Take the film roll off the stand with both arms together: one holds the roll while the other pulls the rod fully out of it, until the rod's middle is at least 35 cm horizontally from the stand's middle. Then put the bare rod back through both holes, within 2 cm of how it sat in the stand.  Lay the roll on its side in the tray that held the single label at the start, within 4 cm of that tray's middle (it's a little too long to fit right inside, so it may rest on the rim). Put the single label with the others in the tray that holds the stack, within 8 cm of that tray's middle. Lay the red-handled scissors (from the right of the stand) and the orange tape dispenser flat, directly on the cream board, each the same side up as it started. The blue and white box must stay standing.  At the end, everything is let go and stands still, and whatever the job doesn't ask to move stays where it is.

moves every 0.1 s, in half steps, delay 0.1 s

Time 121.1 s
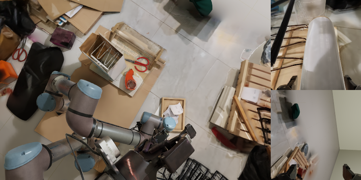C585 R523592235573546550542412521087 L525789180476583450410500543088

hold
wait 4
L505480512
L511460523
L520426541
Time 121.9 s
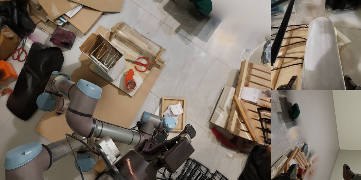C585 R523592235573546550542412521087 L525788181476583450410500543088

L527394554
L529370556
L527352556
L523362545
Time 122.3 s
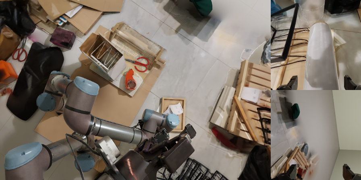C585 R523592235573546550542412521087 L528777186476583450410499543088

L518374539
L512410527
L507442516
L506468508
